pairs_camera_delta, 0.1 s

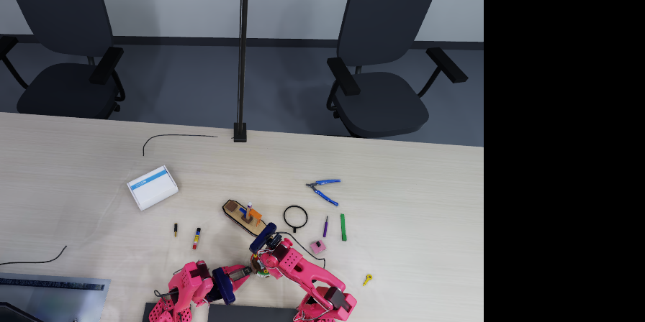R 74 285 777, -4 54 84, 54 71 -44, 3. L 4 314 828, 80 -7 60, 44 75 -49, 19. Camera 878, 3 -56 -82

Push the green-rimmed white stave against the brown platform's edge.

R: position x=+0 y=+11 z=+14 rotation rx=-0.4 ry=+0.3 rz=-0.3 grip=-3 | L: rotation rx=+0.0 ry=+0.0 rz=-0.1 grip=-19
